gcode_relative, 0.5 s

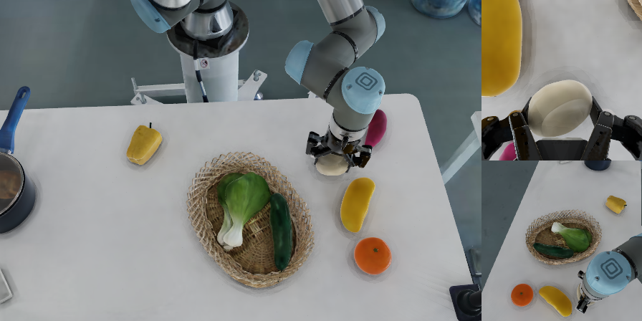R 296 480 25, 1 0 -100, 15 -99 0, 72. Camera 859 481 995, -44 -18 -88, -42 91 2

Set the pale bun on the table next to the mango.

G91 G1 X0.2 Y0.7 Z2.5 A-0.1 B0.4 C0.0 S88.0
